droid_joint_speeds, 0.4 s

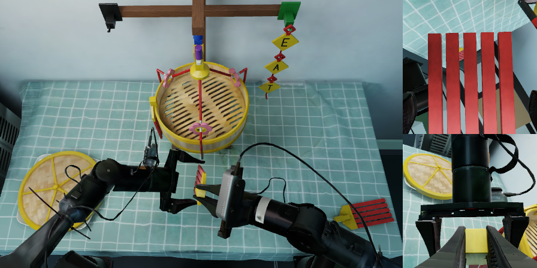R joints 57 56 -47 18 19 -49, 150 -1 323, 38 84 -38, 88 -20 44, 16. L joints -26 73 -46 -69 50 -52, 199 15 233, 9 -84 -54, 87 -20 45, 94. Camera 0 -10 949, 41 1 -91, 0 -100 -1

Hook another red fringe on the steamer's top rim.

[-0.24, -0.14, -0.06, 0.07, 0.40, 0.06, 1.00, 0.08, -0.05, 0.00, 0.05, 0.11, -0.03, 0.05]
